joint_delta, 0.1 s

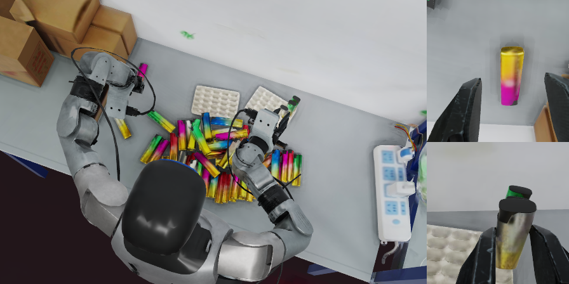R joints -35 -29 52 -1 48 9 -68, 376 -126 82, 93 -26 -24, -23 -96 18, 20. L joints -62 57 -30 37 83 -85 -36, 328 252 55, 23 1 -97, -7 100 -1, 38. Camera -75 -104 1261, 27 9 -96, 33 -94 0

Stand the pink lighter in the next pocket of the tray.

R495504502508500505500480 L489498501504507507504499
